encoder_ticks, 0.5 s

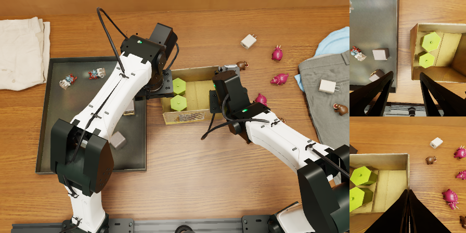R joints 25 95 51 -8 15 17, 386 -116 90, 66 2 -75, 5 -100 1, 4. L joints -26 115 103 -73 -1 -30, 364 82 133, 8 -2 -100, 8 -100 2, 55. Camera 17 29 898, 34 0 -94, -2 -100 -1
2331,3124,2626,1958,2217,2243,4,1757,3354,3214,1212,2033,1705,55

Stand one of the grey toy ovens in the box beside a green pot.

2331,3124,2626,1958,2217,2243,0,1854,3210,3002,1334,2010,1813,64
